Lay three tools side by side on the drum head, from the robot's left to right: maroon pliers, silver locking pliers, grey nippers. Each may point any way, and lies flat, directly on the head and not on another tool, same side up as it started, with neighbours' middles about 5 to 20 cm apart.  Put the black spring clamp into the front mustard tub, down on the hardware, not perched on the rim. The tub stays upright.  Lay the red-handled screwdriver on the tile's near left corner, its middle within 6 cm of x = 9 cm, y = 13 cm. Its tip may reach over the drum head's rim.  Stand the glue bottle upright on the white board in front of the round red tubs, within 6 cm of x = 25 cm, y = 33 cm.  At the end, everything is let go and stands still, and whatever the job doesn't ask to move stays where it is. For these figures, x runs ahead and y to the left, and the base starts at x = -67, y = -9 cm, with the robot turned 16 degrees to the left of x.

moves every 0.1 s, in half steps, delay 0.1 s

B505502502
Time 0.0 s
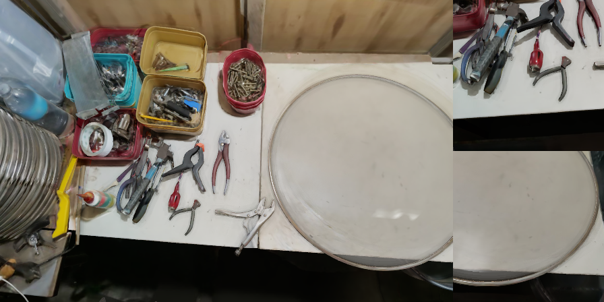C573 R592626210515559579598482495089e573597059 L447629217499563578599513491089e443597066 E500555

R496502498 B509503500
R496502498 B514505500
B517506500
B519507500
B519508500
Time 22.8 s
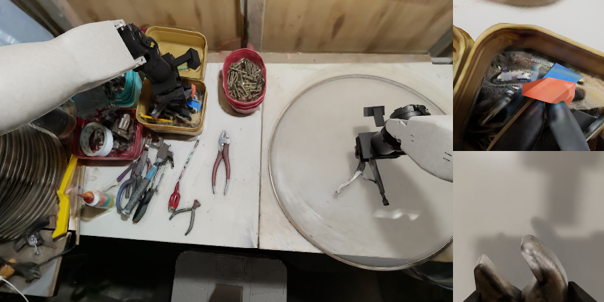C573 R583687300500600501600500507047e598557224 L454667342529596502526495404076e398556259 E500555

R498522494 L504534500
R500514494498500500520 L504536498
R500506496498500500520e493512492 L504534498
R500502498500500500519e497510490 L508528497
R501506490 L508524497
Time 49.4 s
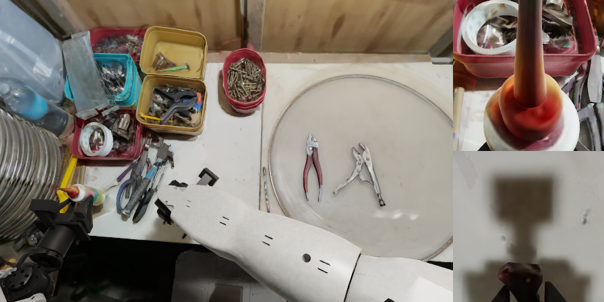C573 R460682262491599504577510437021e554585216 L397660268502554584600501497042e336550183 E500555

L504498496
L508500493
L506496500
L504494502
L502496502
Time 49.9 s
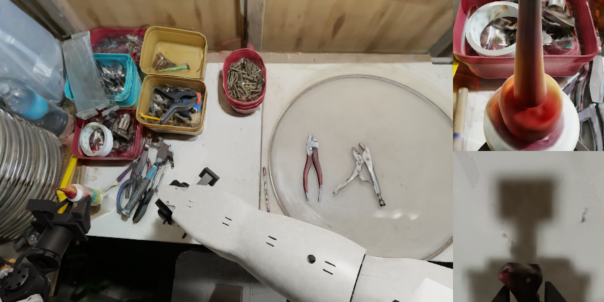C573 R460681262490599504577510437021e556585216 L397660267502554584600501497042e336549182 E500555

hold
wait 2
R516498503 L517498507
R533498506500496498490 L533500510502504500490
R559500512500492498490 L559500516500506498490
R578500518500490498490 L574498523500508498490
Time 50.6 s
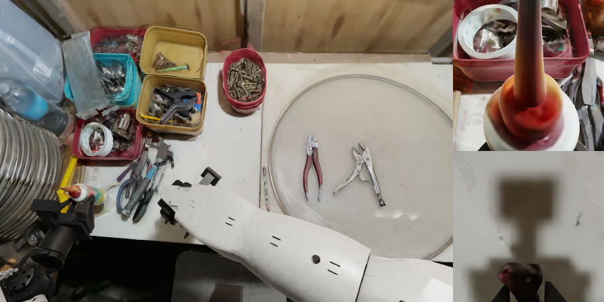C573 R463680263490599504578510438021e558584216 L400660268503553585600501496042e337551182 E500555

R575502516500492498490 L568496523502508500490
R573502515500492498490e547492482 L568496523502508500490
R571500511500492498490e544494477 L570500521500506500490e532540500
R567498507500492498490 L570500521500506500490e532540498
R572504499498490498490 L576500522500506498490
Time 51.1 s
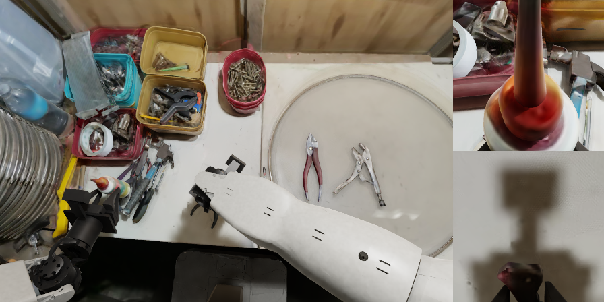C573 R478679269491599505581510443021e568581215 L415660272508553584599502489042e342558183 E500555

R579504506498490498490 L573506517498508498490
R575502510500490498490 L568502525500508500490
R577498516502492498490e543486483 L567496533502508500490
R576496518502490498490e543486481 L571498535500508500490e543540507
R571500511500492498490 L569500531500508500490e542540505
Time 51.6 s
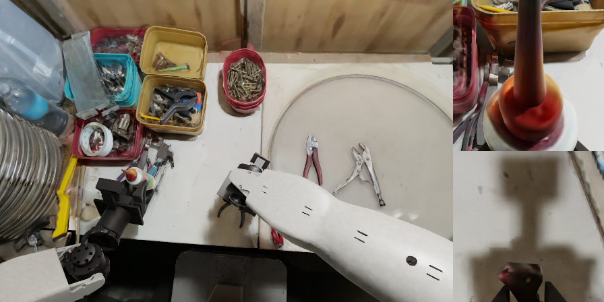C573 R496679271492600503587508451021e580577213 L433660278514553583598501483042e351567186 E500555

R576506500498490496490 L572502529500506498490
R577502504498490498490 L572508525498508498490
R573500511500490498490 L569502533500508500490
R577498516502490498490 L566496545502508500490
R578496518502490498490 L568498545502508500490
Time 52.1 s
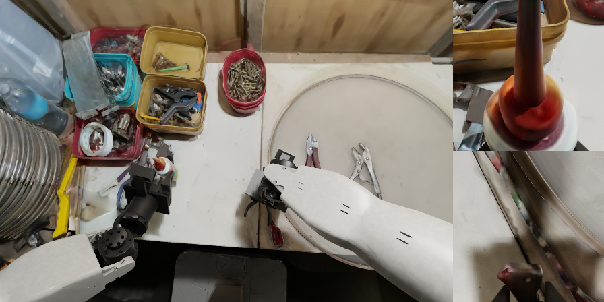C573 R513680271494600502591507458021e589572210 L449661285519554582597501477042e361575189 E500555

R575496514500492498490e533482485 L567500541502508500490e550530520
R577498514500492496490e531484484 L567502541502508500490e552530520
R577502510500492498490 L567502541500508498490
R572504503498490498490 L565502541500508498490
R581502508498490496490 L562498548500506500490
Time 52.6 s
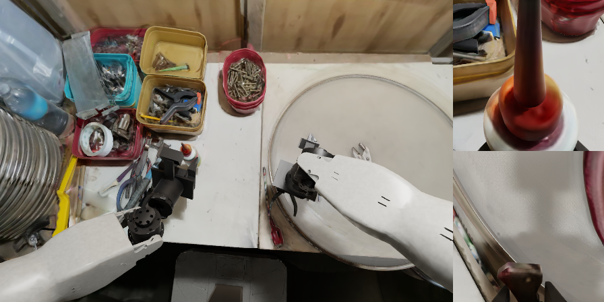C573 R528679276494600502594507465021e596567209 L464663294525554580595501470042e372582195 E500555

R583500514500490496490 L566498549500508500490
R576496518502492498490 L566500545502508500490
R580496518502492498490 L565502543502508500490
R581498514500490498490 L565506543500508500490
R577498512500492496490 L561506542500508500490e558516526
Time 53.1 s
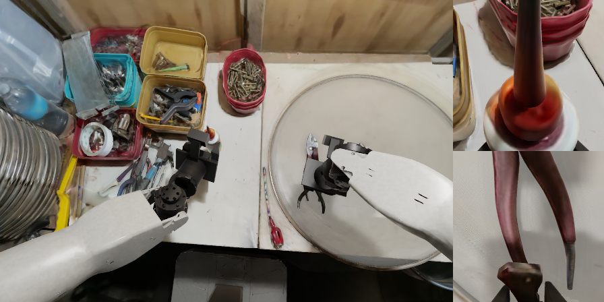C573 R545679278494600502596506473021e603562208 L478664304530554579593501464042e383586203 E500555

R579498512500492496490 L547516535e555516516
R579498512500490498490 L534532522
R575498510500490496490 L525540514
R581496514500492496490 L515536507
R579496514500492498490 L509530507
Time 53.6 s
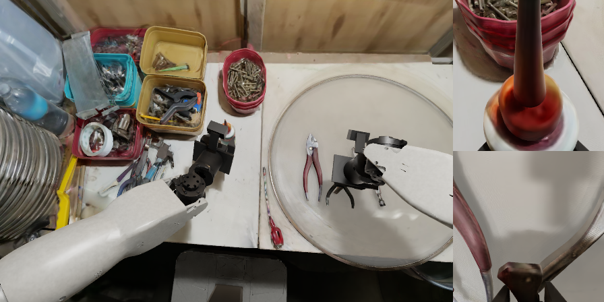C573 R562679281496600502598504482021e608557207 L487671310532554578592501462042e395589207 E500555

R575496512500492498490 L506526506
R581498512500492496490 L502522506
R581498512498490496490 L504518502
R575498512498492496490 L504512502
R577494514500492496490 L504506504500502500532
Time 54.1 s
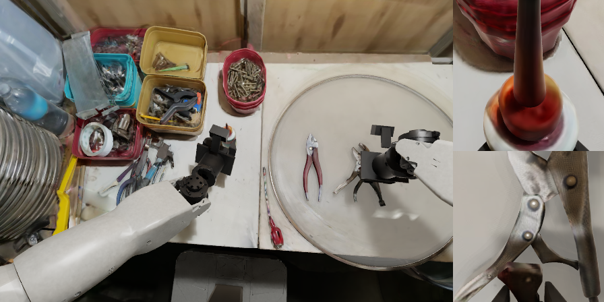C573 R579679284497600501599503490021e611553208 L487677310531554578593501462042e399590208 E500555

R579496512500492498490 L504500504500502500532
R577496510500492496490 L502498504500502500529
R581496512500492496490 L502500500500500500510
R579496512500490498490
R573496515500492496490
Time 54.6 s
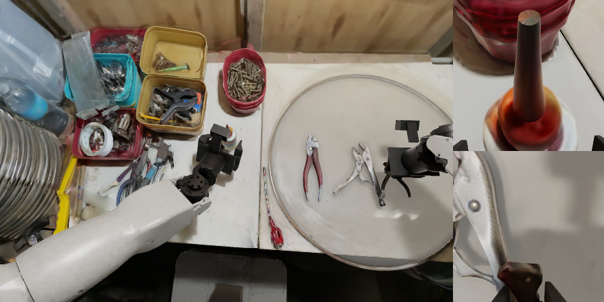C573 R595679287498600501600502498021e612550209 L487677311532553578592501461072e400590208 E500555

R569516513500496496490
R559534512500496498490
R535548505 L493492482
R504548504 L487480467
R488538501 L480464451
